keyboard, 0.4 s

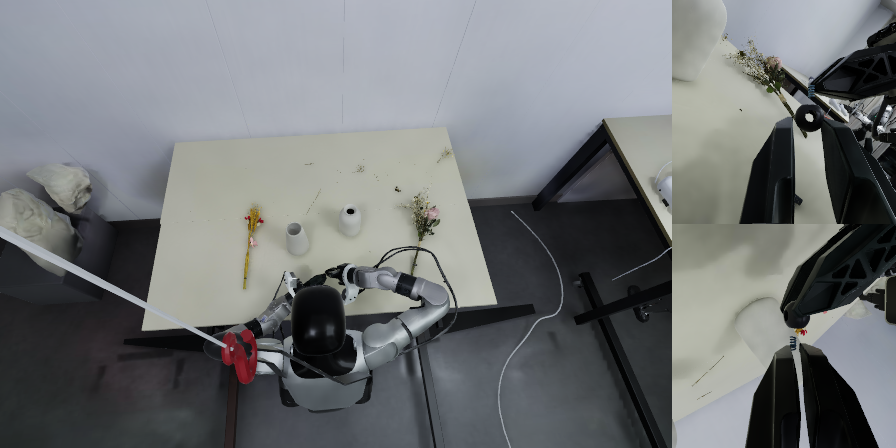R -28 1032 367, -70 64 32, -71 -55 -44, 2. L -47 1056 354, 81 -16 57, 38 -60 -71, 14. Camera 1160, 0 89 46, 100 0 0

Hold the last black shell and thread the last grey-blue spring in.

R> a3 f2 s1 x2 L> x14
